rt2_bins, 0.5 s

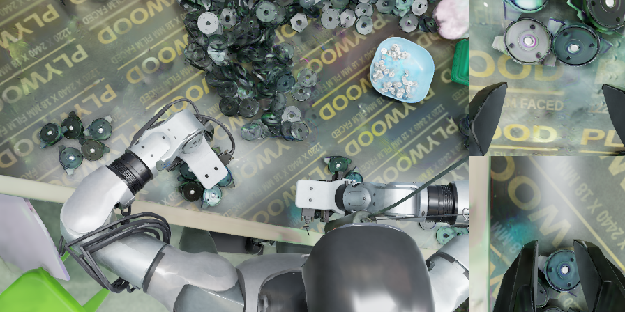R 147 -76 56, 0 33 -94, 100 -2 -1, 27. L 209 170 49, -10 -11 -99, -69 72 -1, 80. Camera 130 207 874, 10 -15 -98, 9 -98 16

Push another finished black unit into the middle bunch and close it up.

0 128 128 128 128 128 128 171 123 125 109 128 129 122 5
